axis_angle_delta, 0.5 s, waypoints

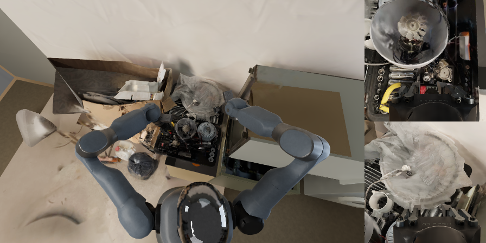R 595 -204 186, 45 9 -89, 23 -97 2, 40. L 480 103 73, -6 -31 -95, -98 22 -1, 35. Camera 67 55 1201, 40 -2 -92, -4 -100 1

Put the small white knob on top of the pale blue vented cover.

right position: 1.1 -0.6 1.2; rotation: 0.48 -0.66 -0.57 2.7; gripper: 4.0
left position: 0.0 -0.3 -1.7; rotation: 0.71 0.10 -0.70 1.6; gripper: 3.6
